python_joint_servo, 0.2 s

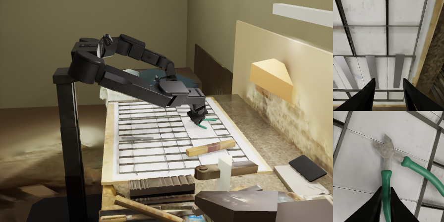R joints -65 -8 69 -27 1 56 7, 567 102 16, 14 47 -87, 92 26 29, 12. L joints 80 -60 -105 62 -83 0 59, 490 507 89, 13 -1 -99, 2 100 -1, 43. Camera 129 -1758 781, 13 93 -34, 99 -14 0
right.servo_j([-1.133, -0.139, 1.203, -0.466, 0.026, 0.986, 0.130])
right.gripper.move(0.012)
left.servo_j([1.389, -1.055, -1.826, 1.086, -1.446, 0.003, 1.028])
left.gripper.move(0.043)

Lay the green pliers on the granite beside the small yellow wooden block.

right.servo_j([-1.139, -0.097, 1.159, -0.551, -0.032, 1.032, 0.224])
right.gripper.move(0.000)
left.gripper.move(0.044)
